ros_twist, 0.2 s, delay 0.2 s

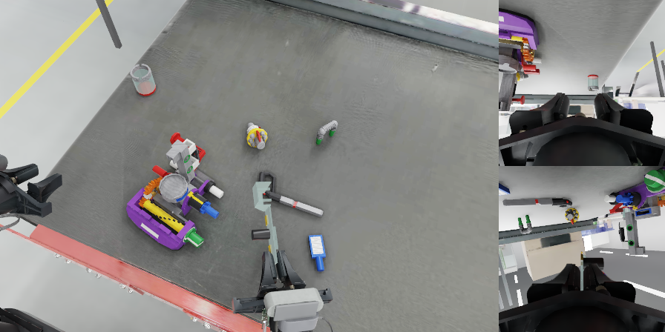R 300 -180 139, 86 48 -16, -45 87 17, 3. L 287 272 177, 82 -3 -57, 3 100 -1, 32. Camera 131 -195 760, 46 17 -87, 35 -94 0

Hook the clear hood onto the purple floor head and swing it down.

right_twist: {linear: {x: 0.000, y: 0.003, z: 0.004}, angular: {x: 0.01, y: -0.02, z: 0.01}}
right_gripper: {position: 0.000}
left_twist: {linear: {x: 0.000, y: 0.000, z: 0.000}, angular: {x: 0.00, y: 0.00, z: 0.00}}
left_gripper: {position: 0.033}
